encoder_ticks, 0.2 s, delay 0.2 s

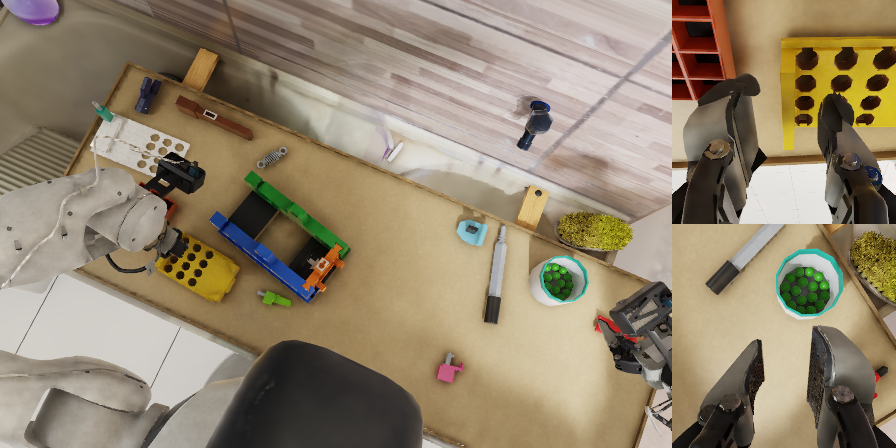R joints -97 1 129 -106 23 -36 78, 386 -329 208, 36 55 -75, 84 -54 2, 26. L joints 78 36 -80 -137 -41 24 -56, 242 326 67, 1 0 -100, -10 -99 0, 33. Camera 189 1 1060, 19 8 -98, 40 -91 0
949,2062,3517,839,2312,1643,2934,26,2936,2461,1138,494,1586,2319,1411,33

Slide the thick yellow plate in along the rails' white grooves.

949,2062,3517,839,2312,1643,2934,27,2957,2454,1138,493,1594,2325,1426,35
